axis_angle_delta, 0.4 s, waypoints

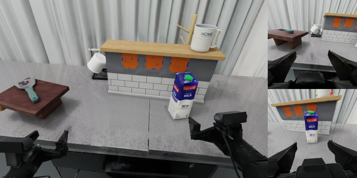R 282 -208 127, 93 28 -24, 28 -96 -3, 100. L 183 305 83, 99 5 -12, 6 -100 7, 100. Camera -103 -1 503, 81 8 -58, 11 -99 2

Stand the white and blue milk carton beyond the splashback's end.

right position: 3.9 1.2 1.6; rotation: 0.49 -0.80 -0.35 2.8
